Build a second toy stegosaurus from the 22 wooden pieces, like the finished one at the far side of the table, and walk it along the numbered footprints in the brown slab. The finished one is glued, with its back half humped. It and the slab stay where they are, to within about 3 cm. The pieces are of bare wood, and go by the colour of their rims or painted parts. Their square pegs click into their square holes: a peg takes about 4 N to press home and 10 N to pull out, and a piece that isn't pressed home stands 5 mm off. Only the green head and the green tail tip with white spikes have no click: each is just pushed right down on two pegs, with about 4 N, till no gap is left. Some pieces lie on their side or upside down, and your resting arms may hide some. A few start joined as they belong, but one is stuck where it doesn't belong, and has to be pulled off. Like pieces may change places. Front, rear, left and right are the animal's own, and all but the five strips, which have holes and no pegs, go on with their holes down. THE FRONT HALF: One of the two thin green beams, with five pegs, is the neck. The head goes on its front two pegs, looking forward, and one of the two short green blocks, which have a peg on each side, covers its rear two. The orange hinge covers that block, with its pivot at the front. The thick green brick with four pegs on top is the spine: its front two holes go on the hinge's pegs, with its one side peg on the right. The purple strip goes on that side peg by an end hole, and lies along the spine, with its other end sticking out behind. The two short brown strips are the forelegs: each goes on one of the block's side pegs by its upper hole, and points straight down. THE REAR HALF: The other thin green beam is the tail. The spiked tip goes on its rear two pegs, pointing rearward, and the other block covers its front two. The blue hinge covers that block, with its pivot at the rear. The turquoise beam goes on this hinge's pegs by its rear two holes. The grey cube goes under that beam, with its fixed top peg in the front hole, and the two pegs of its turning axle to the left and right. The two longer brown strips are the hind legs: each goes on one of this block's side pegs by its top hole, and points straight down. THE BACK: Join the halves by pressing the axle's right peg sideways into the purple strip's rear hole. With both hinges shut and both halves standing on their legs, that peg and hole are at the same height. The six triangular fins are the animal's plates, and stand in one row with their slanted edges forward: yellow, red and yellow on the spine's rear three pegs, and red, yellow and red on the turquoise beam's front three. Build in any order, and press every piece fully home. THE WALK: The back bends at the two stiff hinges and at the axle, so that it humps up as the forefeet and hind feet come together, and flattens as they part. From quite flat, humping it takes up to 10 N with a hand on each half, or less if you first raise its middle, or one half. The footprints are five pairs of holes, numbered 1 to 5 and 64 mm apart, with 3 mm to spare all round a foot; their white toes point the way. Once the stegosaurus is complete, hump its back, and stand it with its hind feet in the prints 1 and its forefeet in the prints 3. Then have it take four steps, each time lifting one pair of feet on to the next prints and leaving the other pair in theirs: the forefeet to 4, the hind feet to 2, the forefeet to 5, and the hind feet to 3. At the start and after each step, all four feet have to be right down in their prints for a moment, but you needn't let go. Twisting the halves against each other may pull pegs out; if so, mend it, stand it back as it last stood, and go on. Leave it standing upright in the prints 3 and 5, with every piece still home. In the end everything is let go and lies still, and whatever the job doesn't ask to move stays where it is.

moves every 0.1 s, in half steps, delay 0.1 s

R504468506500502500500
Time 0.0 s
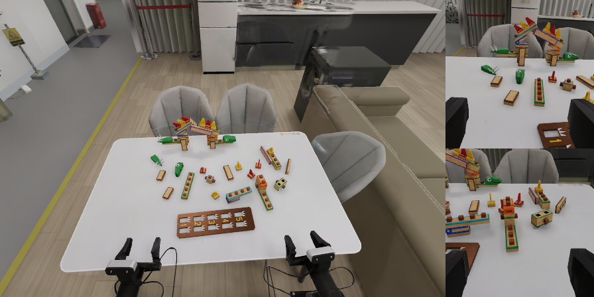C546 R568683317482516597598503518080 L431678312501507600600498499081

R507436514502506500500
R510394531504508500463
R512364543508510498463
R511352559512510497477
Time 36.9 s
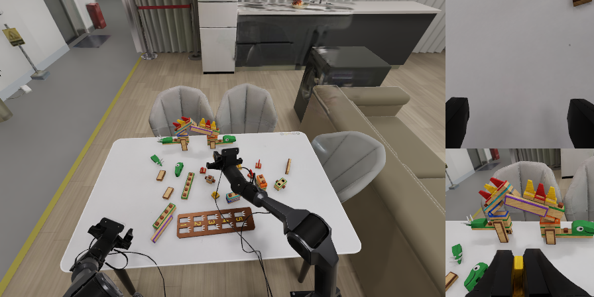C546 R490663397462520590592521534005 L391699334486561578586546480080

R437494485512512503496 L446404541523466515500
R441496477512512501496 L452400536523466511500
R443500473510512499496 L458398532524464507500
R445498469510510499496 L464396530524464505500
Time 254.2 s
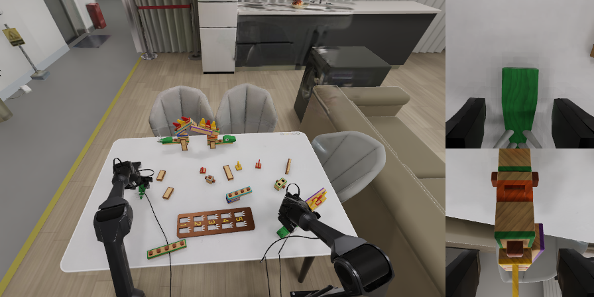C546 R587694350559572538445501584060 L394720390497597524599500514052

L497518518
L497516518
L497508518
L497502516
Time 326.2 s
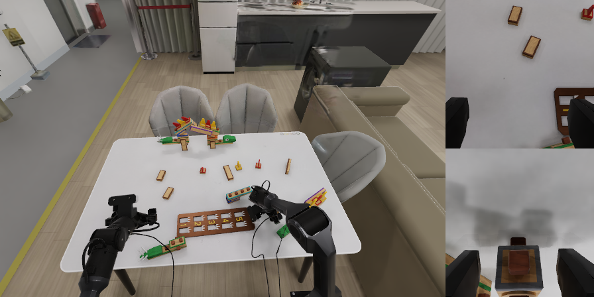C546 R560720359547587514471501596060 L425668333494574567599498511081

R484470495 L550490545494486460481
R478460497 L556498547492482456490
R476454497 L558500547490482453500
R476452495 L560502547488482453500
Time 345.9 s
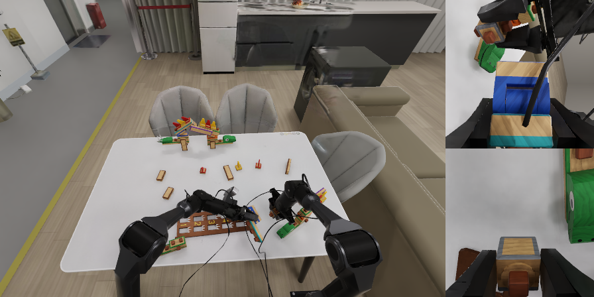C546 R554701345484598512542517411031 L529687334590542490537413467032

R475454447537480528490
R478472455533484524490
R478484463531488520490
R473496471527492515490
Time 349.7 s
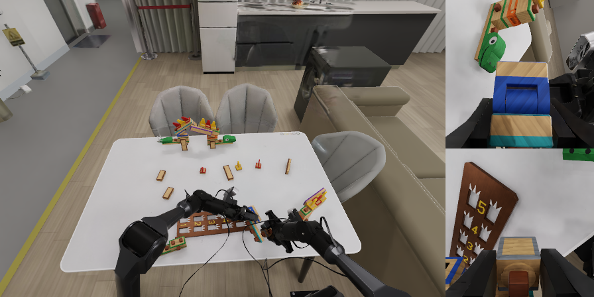C546 R541696325464587533547548426031 L529687334590542490537413467032

R492496496
R494496498
R496496498
R496496498
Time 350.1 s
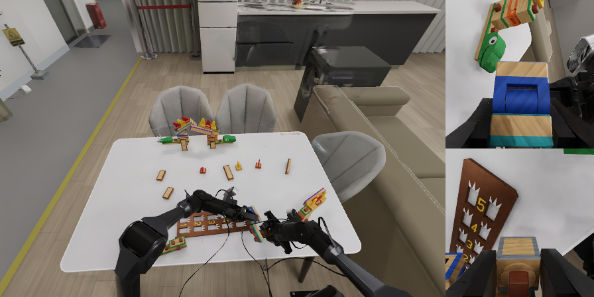C546 R540696325464587533547547425031 L529687334590542490537413467032

R496496498
R496498498
R498496498
R498496498
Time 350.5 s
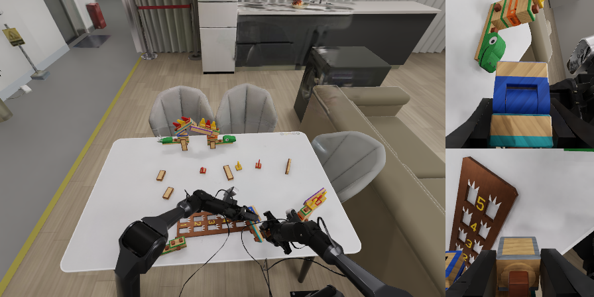C546 R540696325464587532547547425031 L529687334590542490537413467032

R498496498
R494496494
R491498490502498500490
R492498492
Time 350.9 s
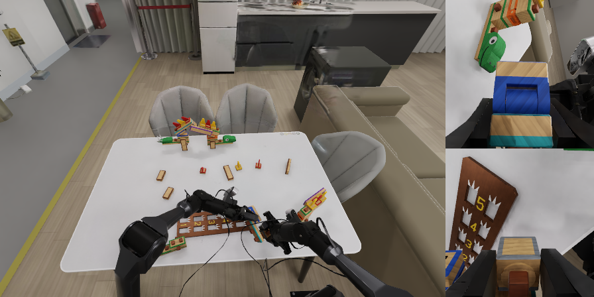C546 R540696324465588533548547426031 L529687334590542490537413467032

R496498494
R496498494
R496498494
R496498494
R496498494
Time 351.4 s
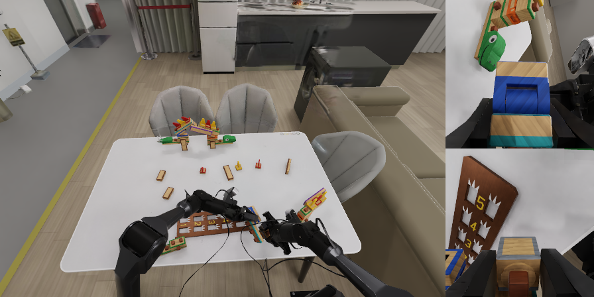C546 R539696324465587533548548426031 L529687334590542489537413467032

R498500494
R498502494
R498502496
R498502496
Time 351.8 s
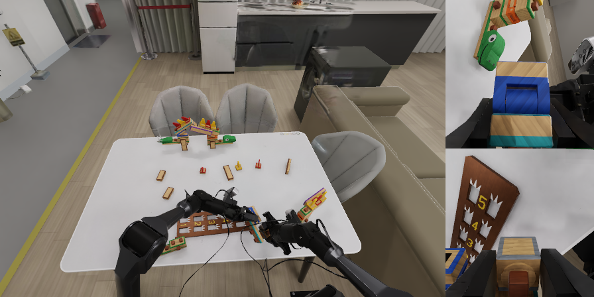C546 R539696324465587534547548426031 L529687334590542489536413467032

R498502496
R498502496
R498502496
R498502496
R498502496
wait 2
R502500496
R506500496500502500490
R506500496
R506500498
R508502500
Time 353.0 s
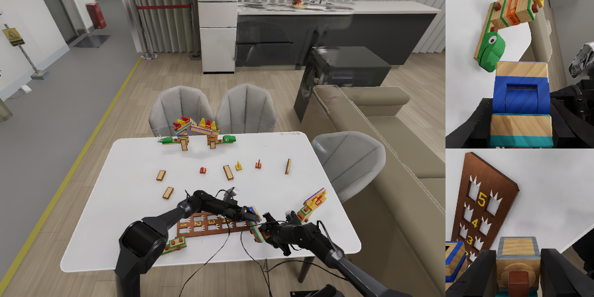C546 R539695323464587534547549427031 L529687334590542490537413468032

R508502500
R506502500
R504502500
R504502500
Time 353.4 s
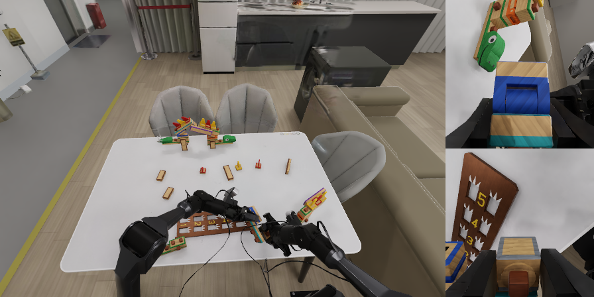C546 R539695323464587534546549426031 L529687334590542490537413468032

R502502500
R498502498498498498490
R496502496
R496502498
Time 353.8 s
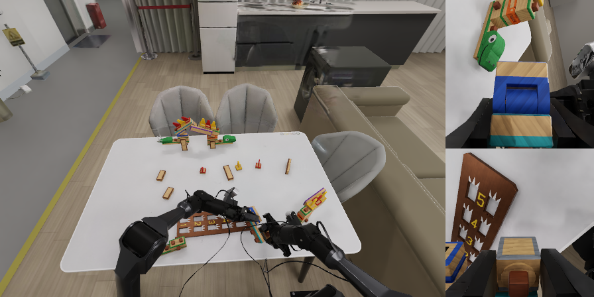C546 R539696323464587534547548426031 L529687334590542489537413467032

hold
hold
hold
R493502490496498500490 L499498520504490500490
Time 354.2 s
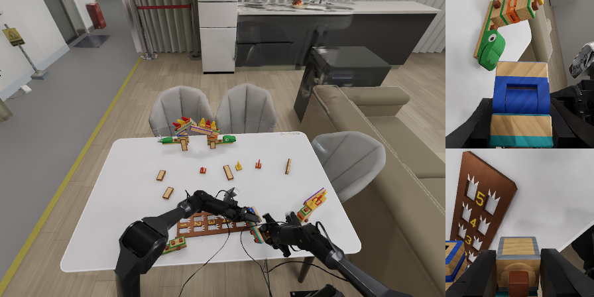C546 R539696322464587534547548426031 L529687333590542489537413467032

R485502479494498502490 L498498540506482500490
R481500475494498502490 L495500558508476502490
R481500475494498500490 L494500574512468503490
R483502471492492500490 L494498572510470503490
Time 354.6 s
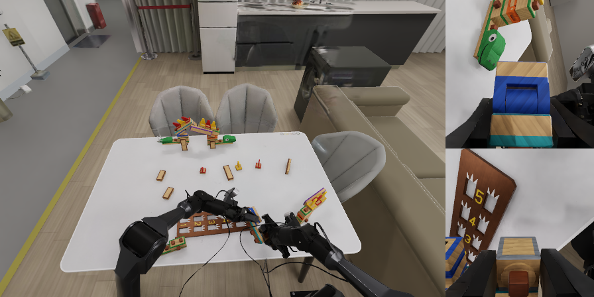C546 R538696322465587534546548425031 L529687333590542489537413467032

R486506469488486501490 L494498570510470503490
R486506467486486505490 L494498570510470503490
R486506465484486507490 L492498570510470503490
R486506469488492505490 L492498570510472503490
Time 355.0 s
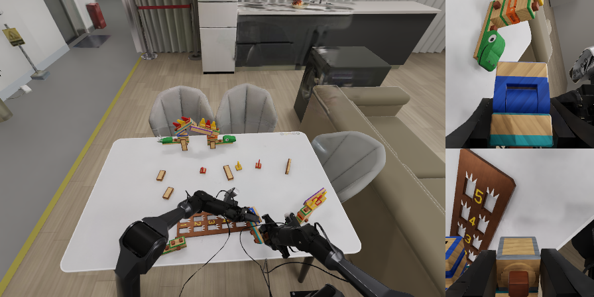C546 R538695322464587533546547425031 L529687334590542490537413468032

R483504473490496501490 L491498568512472503490
R487504479494496500490 L491498554510480503490
R491502486496496500490 L492498542508484502490
R492502492498494500490 L494498532506488500490
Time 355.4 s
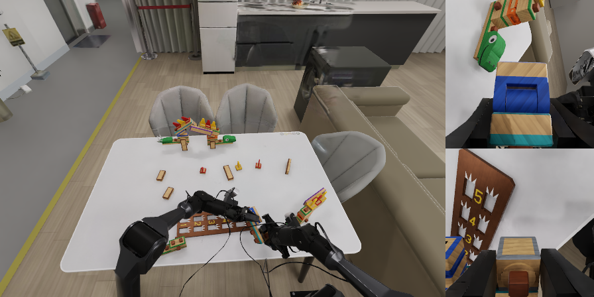C546 R538696321464587533545547424031 L529687334590542490537413468032

R494500494500494498490 L495498526506490500490
R496502494500492498490 L495498522504492500490
R496502496500492498490 L495498520504494500490
R498500500502494498490 L495498516502496500490
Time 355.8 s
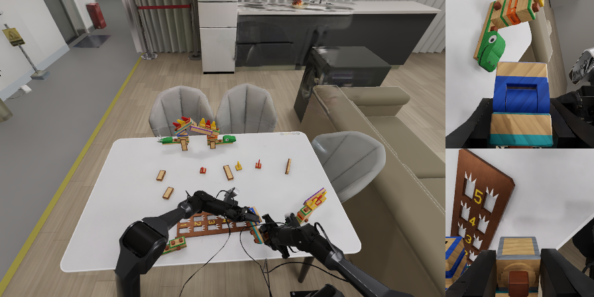C546 R538696321464587533545547424031 L529687334590542490537413468032

R502500502502494498490 L496498510
R506500506504496498490 L494498504502500500490
R508500508504496496490 L494498502
R506500508 L494498502
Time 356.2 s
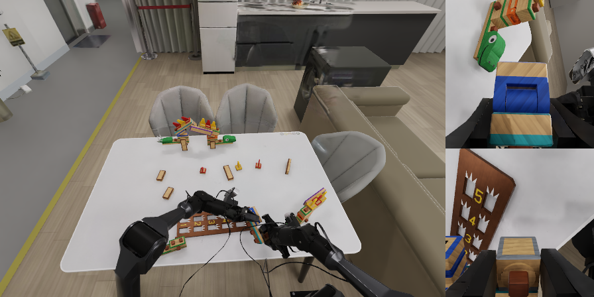C546 R538695321464587533546547425031 L529687334590542490537413468032

R504500506 L494498502
R504500506 L494498502
R506500506 L494498502
R506500506 L494498502
R504500506 L496498502
R504500504 L496500502
R504502504 L496500502
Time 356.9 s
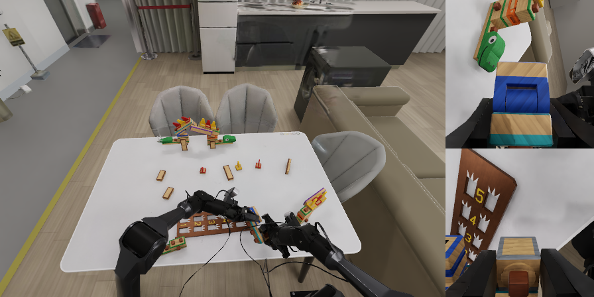C546 R538695322464587533547548426031 L529687334590542490537413468032

R504502502
R504502502
R502504500
R502504500
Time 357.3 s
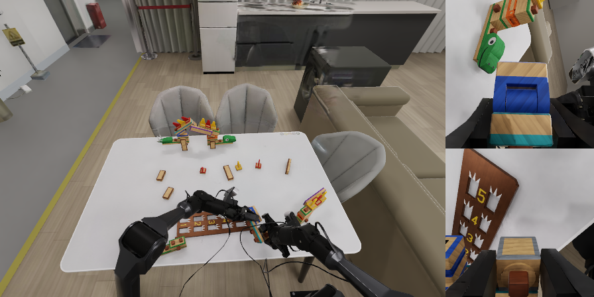C546 R538695322464587534547548426031 L529687334590542491537413467032

R502504500
R502504498
R502502498
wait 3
R502502500500500500522
R500500500500500500522
R504492498500500500517
R502482498 L509498488
